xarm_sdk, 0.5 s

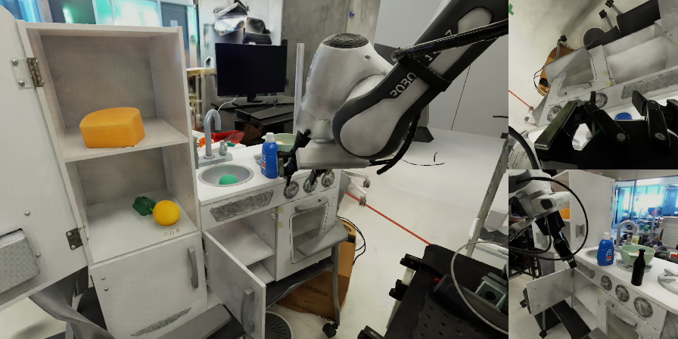R 621 -14 306, 34 -23 -91, 61 79 3, 59. Camera 273 515 606, 63 -67 -40, -73 -69 0
arm.set_servo_cartesian([620.7, -14.0, 305.8, 178.3, 24.4, 141.7])
arm.set_gripper_position(575)

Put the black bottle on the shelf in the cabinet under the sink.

arm.set_servo_cartesian([616.6, -96.8, 338.2, 179.5, 27.5, 155.0])
arm.set_gripper_position(580)
